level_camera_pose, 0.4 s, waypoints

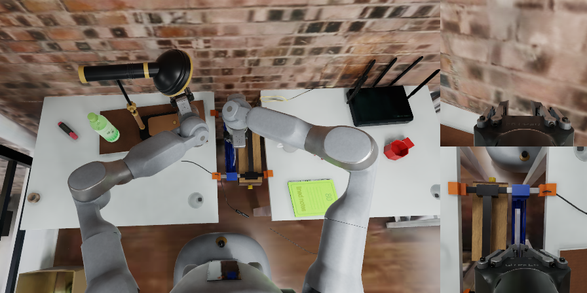R 58 1059 358, 0 100 0, -100 0 -4, 6. L -177 983 583, -30 44 85, 93 -6 36, 41. Camera 1148, 0 95 31, 100 0 0
R514765340500600500400500496006 L456746396470544585593494536041

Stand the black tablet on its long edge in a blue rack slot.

R515787340499600500400499496000 L456746396470543585593494536042
